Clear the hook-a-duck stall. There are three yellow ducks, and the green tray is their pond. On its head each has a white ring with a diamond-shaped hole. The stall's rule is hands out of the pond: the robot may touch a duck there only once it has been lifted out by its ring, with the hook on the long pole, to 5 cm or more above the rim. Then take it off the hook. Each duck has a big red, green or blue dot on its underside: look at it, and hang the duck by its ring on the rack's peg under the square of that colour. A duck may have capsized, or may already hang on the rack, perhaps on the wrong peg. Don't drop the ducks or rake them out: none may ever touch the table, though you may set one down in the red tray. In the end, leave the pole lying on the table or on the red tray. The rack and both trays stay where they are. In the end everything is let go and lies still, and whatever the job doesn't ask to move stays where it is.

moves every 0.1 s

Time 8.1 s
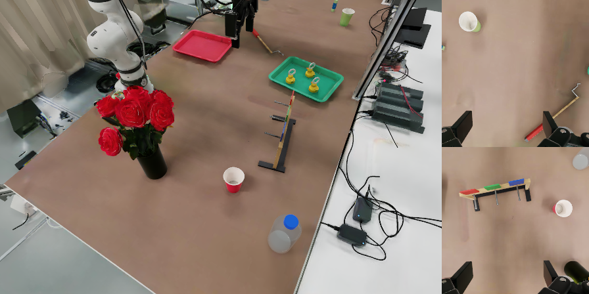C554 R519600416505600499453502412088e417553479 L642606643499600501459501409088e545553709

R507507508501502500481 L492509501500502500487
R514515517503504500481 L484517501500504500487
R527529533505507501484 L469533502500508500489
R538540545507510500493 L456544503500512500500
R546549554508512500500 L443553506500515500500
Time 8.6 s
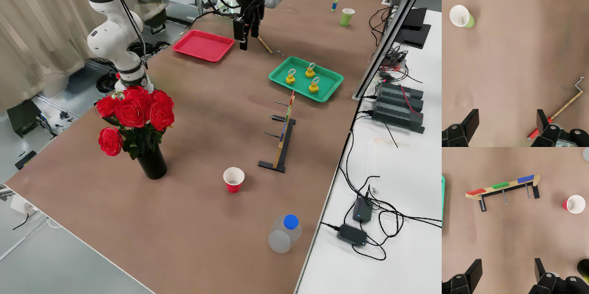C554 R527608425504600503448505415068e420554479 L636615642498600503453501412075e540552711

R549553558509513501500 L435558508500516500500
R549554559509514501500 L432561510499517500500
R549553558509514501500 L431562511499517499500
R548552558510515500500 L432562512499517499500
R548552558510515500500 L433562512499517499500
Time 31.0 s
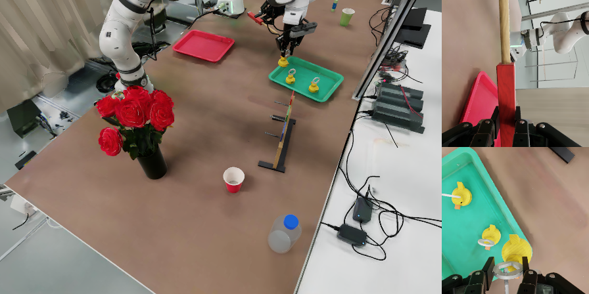C554 R580674511500600500407500462038e462584499 L547666584408526471472404504021e565570684

R498500499
R498500499
hold
hold
hold
R500497500
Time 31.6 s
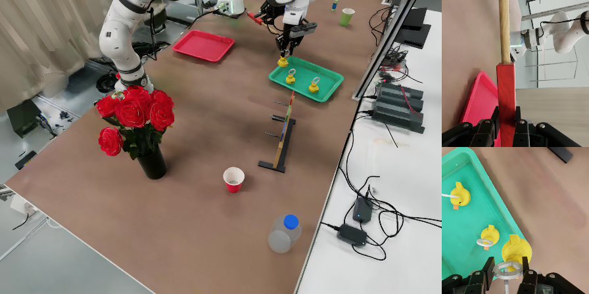C554 R579674511499600500407499463038e462584499 L547666584408526471472404504021e565570683

R500493501
R500490501
R500488503
R501488502
R501488501
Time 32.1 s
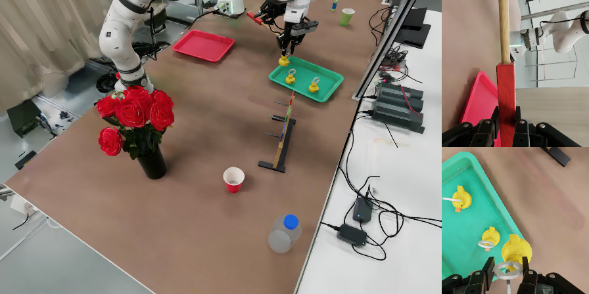C554 R580672510499600499407499463038e462584499 L547665584408526471472404504021e565570683

R502490497
R503493494
R504495491
R506496490
R508496483501498500490
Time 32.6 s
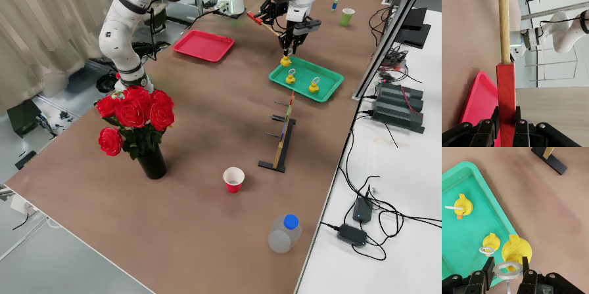C554 R581669505500600498407499464038e462585498 L547666584408526472472404504021e565570683

R509495477500498500490
R499498471492494503490 L497500512
R489501468484489506490 L493500523
R480504469476485508490 L500502539502503500490
R476506471472483509490 L509504552503505500490
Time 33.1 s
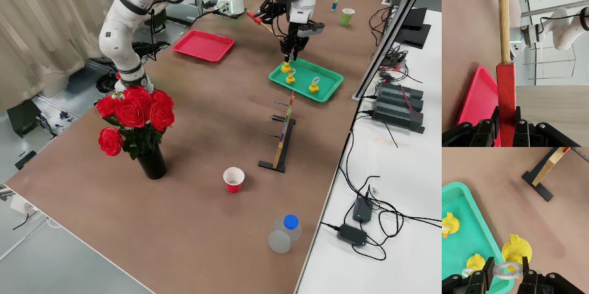C554 R579670492495598483411488456038e463586498 L547667589407525474474403502021e566571684

R472507473470482510490 L535505550505509500490
R468507471469482510490 L556507543507511501490
R466507468469482510490 L571509530508513502490
R463505467469482511490 L578513518510513503490
R461503467470481511490 L569524506510512503490
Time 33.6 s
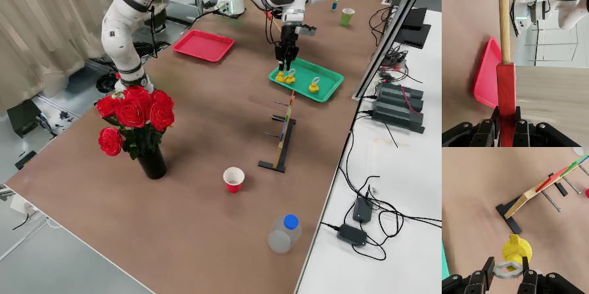C554 R572673481490585448423461450038e462586506 L565668605404526488474403496021e574575686

R460502468471481511490 L558533498509511503490
R460502470471480511490 L537541490506509503490
R460503471472480510490 L522545485503506502490
R463504475474481509490 L510539484501504502490
R466505479477481508490 L504532485500503501490
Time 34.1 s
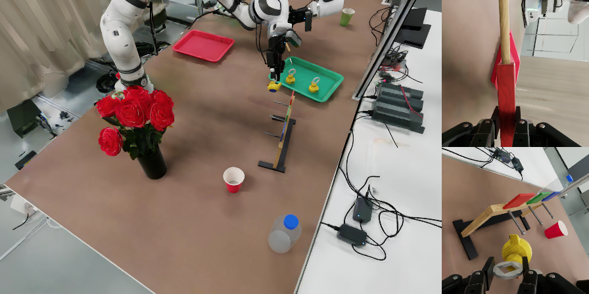C554 R559675466493552415442428461038e458583513 L580683606403523497477403491021e586596679

R472505485482484506490 L501518488
R477505490487486504490 L501508491
R484503498494489502490 L500501493
R490502503499491501490 L500498495
R494501507502493500490 L499498495
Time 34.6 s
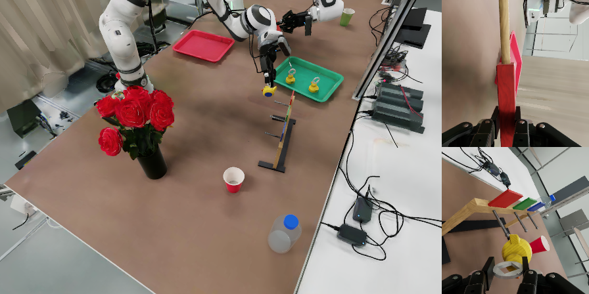C554 R553676460498537407450419469038e456582516 L580686604403522498478403491021e588601677

R496500508502494499490 L498499496
R497501509503494499490 L497500496
R497502509502494499490 L498501497
R495503507502495500490
R493504505502497500490
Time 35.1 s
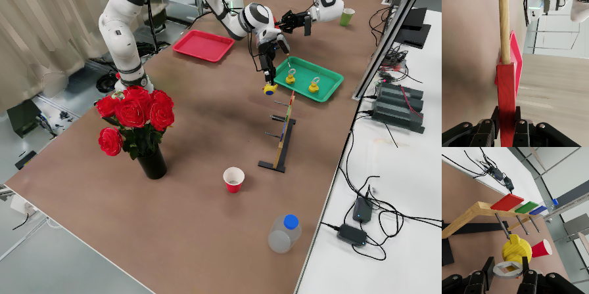C554 R554675462503538408451420465038e454579516 L579686603403523500477403492021e587601676

R494505502 L502501501
R496504500 L502500502
R499503499 L501500502
R501502499
R502501499
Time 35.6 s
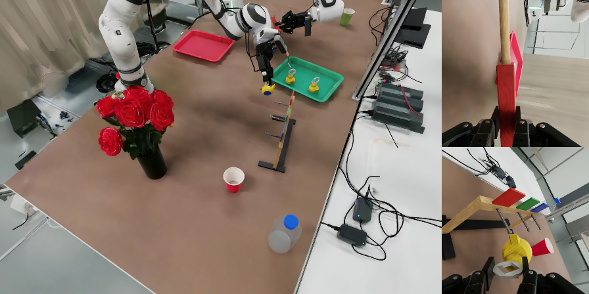C554 R552676462504539408451420464038e453578515 L580686603403523500477403491021e587602676

R503501498
R503500499
R503500499
R503500500
R503499501
R503500501
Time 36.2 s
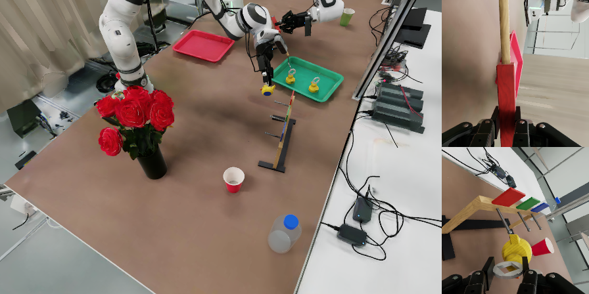C554 R552676462504540408451421464038e453578515 L580686603403523500477403491021e587602676

R502500501
hold
hold
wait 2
R495503488505500501490
R490504477512499502490
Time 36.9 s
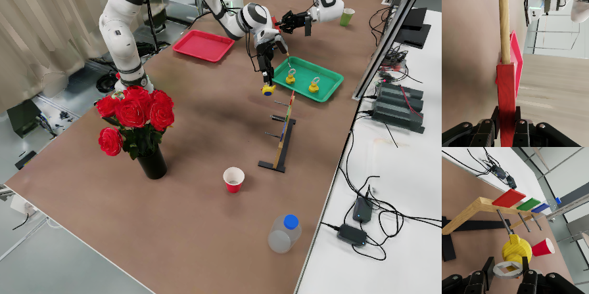C554 R552676462504540408451421464038e453578514 L580686603403523500477403491021e587602676

R482507460522497503490
R471506448530496504490
R461503442535496504490
R454501442538496504490
R452502446539495504490
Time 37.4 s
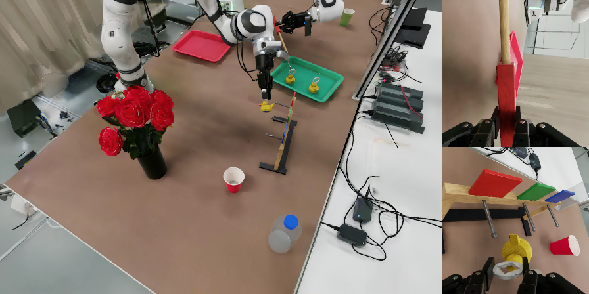C554 R549680442505566425455434439038e447568498 L580686603403523500477403491021e587602676

R453504451539495504490
R456505454538494503490
R459506456537494502490
R463506457536494502490
R466506457536494501490
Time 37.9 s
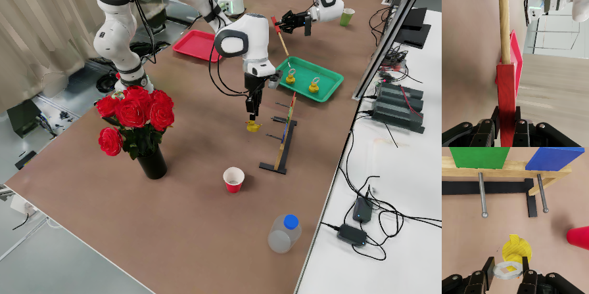C554 R533682416503595468462472412038e437562479 L580686603403523500477403491021e587601676

R480505459533494500490
R492504460529494501490
R516505471520495501490
R535508481513497501490
R542511492508498500490
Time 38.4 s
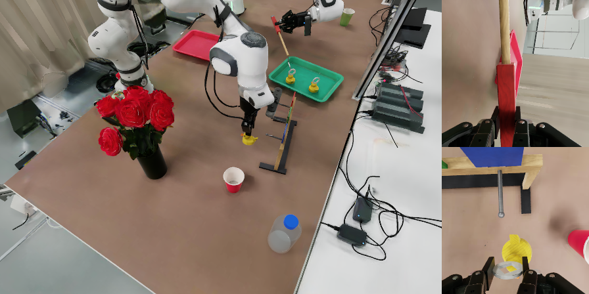C554 R530682400503600495466496406038e438566467 L580686603403523500477403491021e587601676

R541511498506498500490
R528508501504499501490
R516504501504500501490
R507501502503500500490
R503500503503500500490
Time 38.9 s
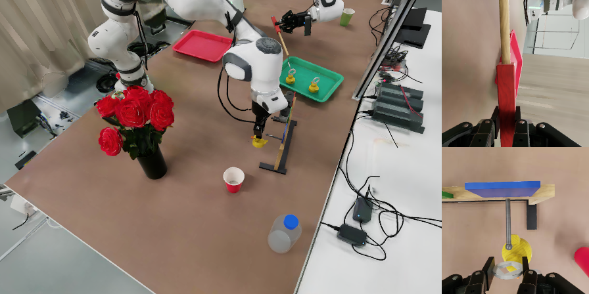C554 R539685399503600496468497405038e445572464 L580686603403523500477403491021e587601676

R501500504503500500490
R501500505503500500490
R501501504
R500501502
hold
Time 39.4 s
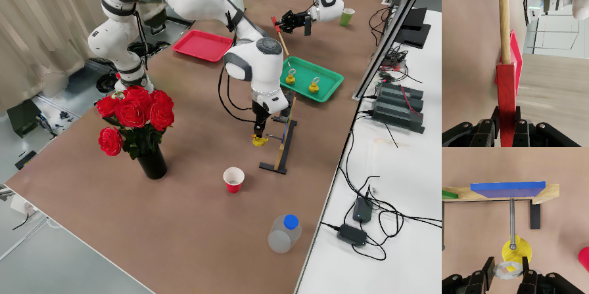C554 R539685400503600499468500405038e445572464 L580686603403523500477403492021e587601676

hold
hold
hold
hold
hold
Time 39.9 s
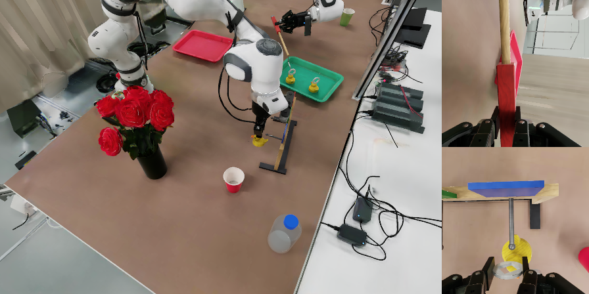C554 R539685400503600499468500405038e445573464 L580686603403523500477403492021e587601676

hold
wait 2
R501499499
R501499497
R503499495
R504500494
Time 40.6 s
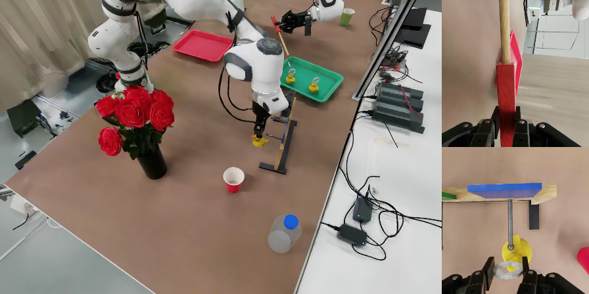C554 R539684400503600498468500405038e445573464 L580686603403523500477403492021e587601676

R508501494
R511502494
R513503494
R514503494
R515504494
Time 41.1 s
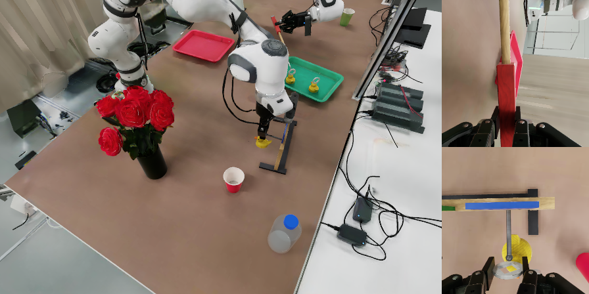C554 R542685398503600498468499405038e448575463 L580686603403523499477403492021e587601676

R516504494
R517504494
R517504494
R513503495
R512504496
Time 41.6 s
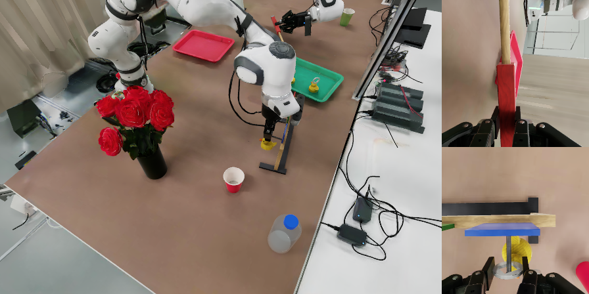C554 R547685396503600498469499405038e451579462 L580686603403523499477403492021e587601676

R511504496
R510504496
R508506497
R506508498
R504508499
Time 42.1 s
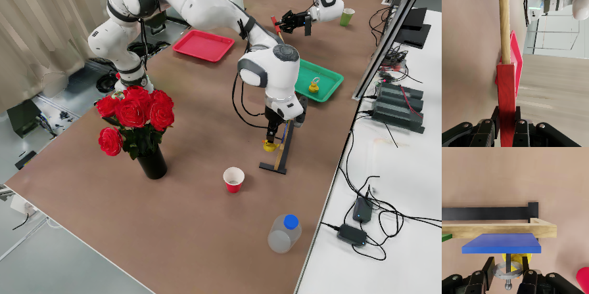C554 R549687395503600498469499405038e453582461 L580686603403523499477403492021e587601676

R503506499
R503504499
R503502499
R502502500
R502502500
R502502500
R502501500
R502501500
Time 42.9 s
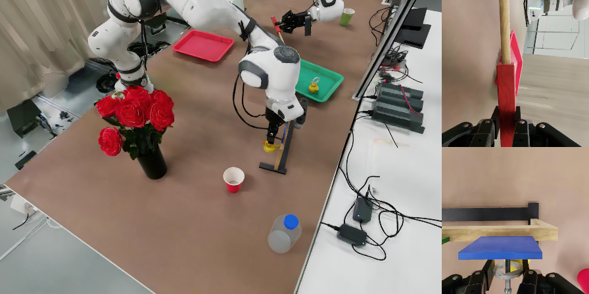C554 R550688395503600498469499405038e453583460 L580686603403523499477403492021e587601676

hold
hold
hold
hold
hold
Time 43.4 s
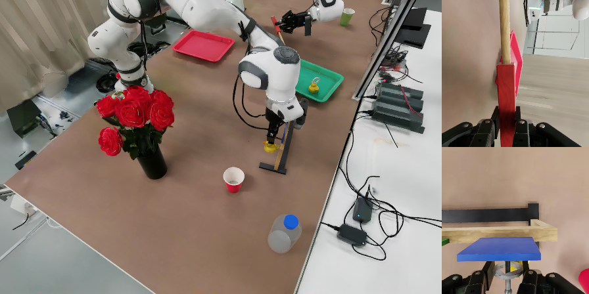C554 R550688395503600499468500405038e453583460 L580686603403523499477403492021e587601676

hold
hold
R500501500500501500530
R500500500500501500530
R500500500500500500530
R499499499500500500522
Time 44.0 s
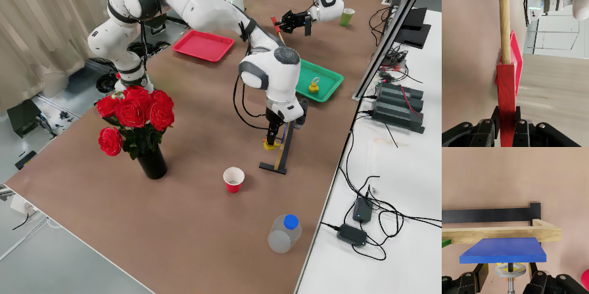C554 R550689396503600499467500406059e453583460 L580686603403523499477403492021e587601676

R498493497500500500514
R498487497499500500505
R495474499
R491462502
R476447509
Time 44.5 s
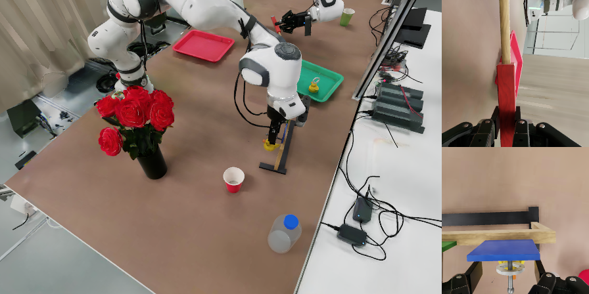C554 R552684395505600499467500406068e452582460 L580686603403523499477403492021e587601676

R463437516501500502500
R466450542503503504500
R471467566506506505500
R484490586508509506500
R494505597509510506500
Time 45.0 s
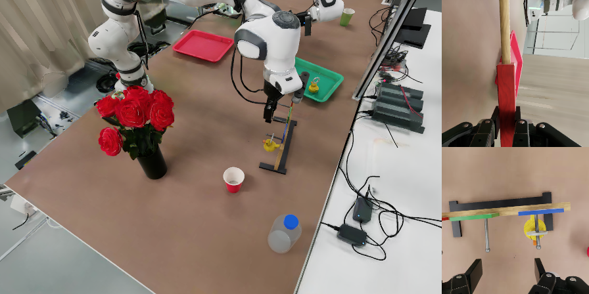C554 R548669408503600503462504407068e446572466 L580686603403523499477403492021e587601676

R499512599510510505500
R501513597511511505500
R501511594511511505500
R501508591511512504500
R502507590510512504500
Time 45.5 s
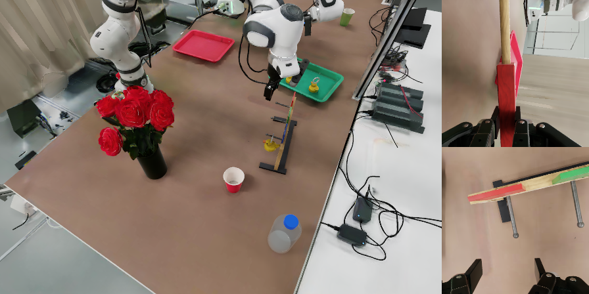C554 R554676448499599517449514415068e448571475 L580686603403523499477403492021e587601676

R502507590510512504500
R503508589510512504500
R505509588510512504500
R508511587510512504500
R511513585509512503500
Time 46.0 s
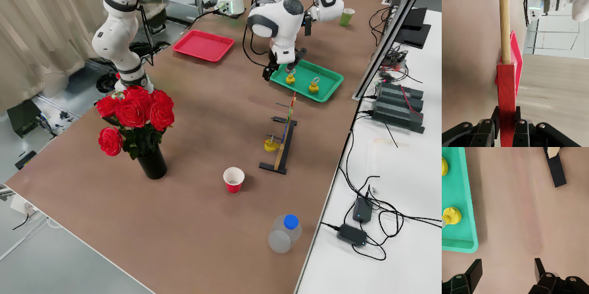C554 R558679483497595530437521425068e450571481 L580686603403523499477403492021e587601676

R512515580509512503500
R512515576508511503500
R510513564507510503500
R510510554506509502500
R510507540505507501500
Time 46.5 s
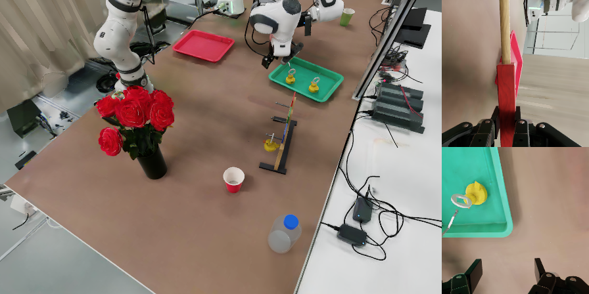C554 R562684509497592539429525434068e454574486 L580686603403523499477403492021e587601676

R509504529504506501500
R507502516502504500500
R505501507501503500500
R503500502
R502500501
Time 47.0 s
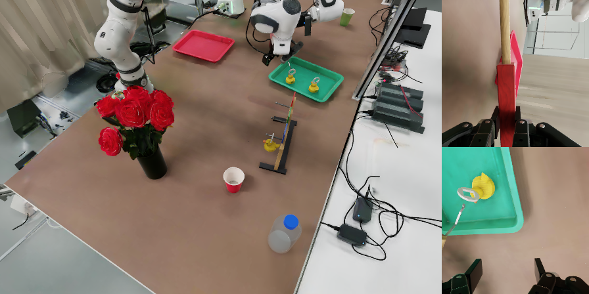C554 R564685516497591542426526438068e455576488 L580686603403523499477403492021e587601676

hold
hold
hold
hold
hold
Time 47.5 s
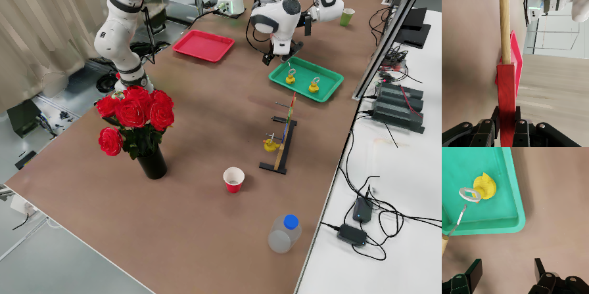C554 R564685516498590543426527439068e455576488 L580686603403523499477403492021e587601676

hold
hold
hold
hold
hold
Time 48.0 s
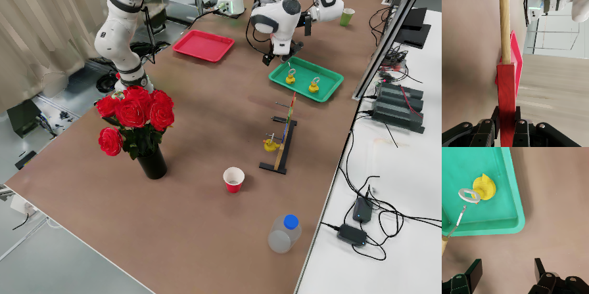C554 R564685516498591542425527439068e455576488 L580686603403523499477403492021e587601676

L501500495
L501500491
L501501487
L501501484
L503500483
L504500483
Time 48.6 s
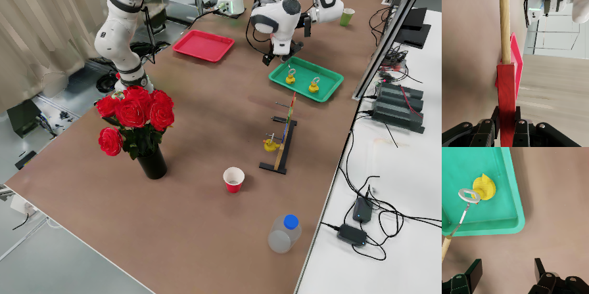C554 R564685516498591542425527439068e455576488 L579686600403523500477403492021e587602675

L505499486
L505498487
L505497487
L504497489
L504497488
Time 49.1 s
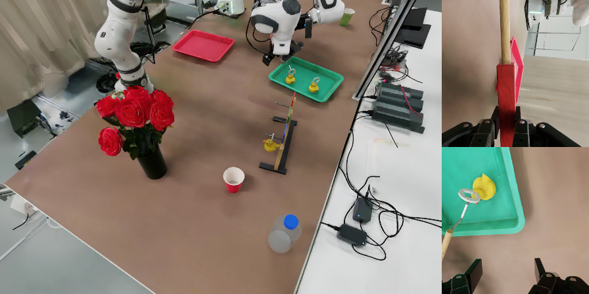C554 R564685516498591542425527439068e455576488 L579686597403524499476403492021e587604674

L504498488
L504498490
L504497492
L504497495
L503496497
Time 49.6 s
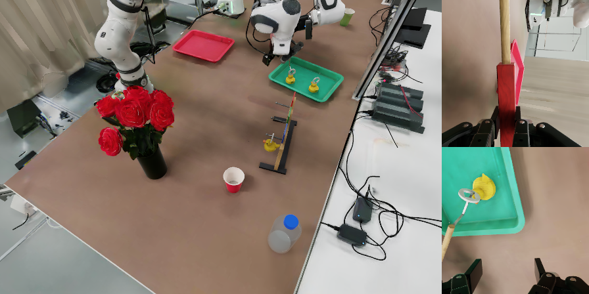C554 R564685516498591542425527439068e455576488 L579687595403524499476403492021e587606673

L503495497
L503495498
L503495499
L502497500
L501498500
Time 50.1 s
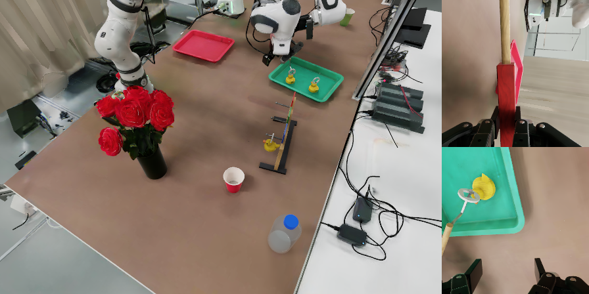C554 R564685516498591542425527439068e455576488 L580686594403524499476403491021e587608673

hold
hold
hold
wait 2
L500493500
L500488500
